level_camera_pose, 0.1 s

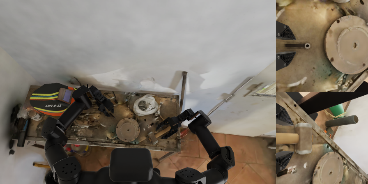R 168 1243 255, -65 67 -36, -49 0 87, 57. L -182 1261 404, 27 93 -25, -68 0 -73, 27. Camera 1282, 1 91 41, 100 -2 0
R542811314435567464451500587057 L454815351527593475432500427027

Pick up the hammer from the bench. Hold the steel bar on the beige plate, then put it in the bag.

R541812313435567463451500587049 L455816351526593475431500427027
